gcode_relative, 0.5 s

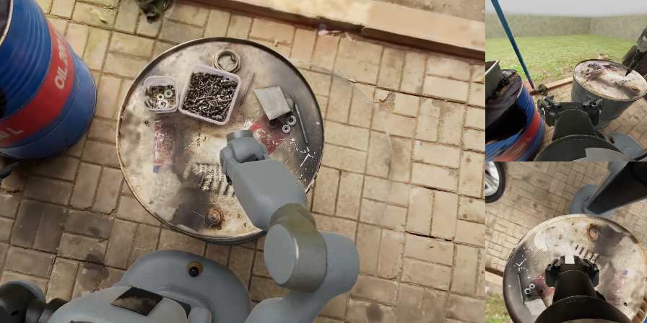R 422 -107 44, -2 2 -100, -47 88 2, 27. L 299 466 185, 76 -31 -57, -37 -93 1, 102. Camera 237 -169 1327, 18 6 -98, 31 -95 0

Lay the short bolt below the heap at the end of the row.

T1 G91 G1 X36.1 Y-17.2 Z-1.8 A-0.4 B-0.4 C-49.3 S26.3
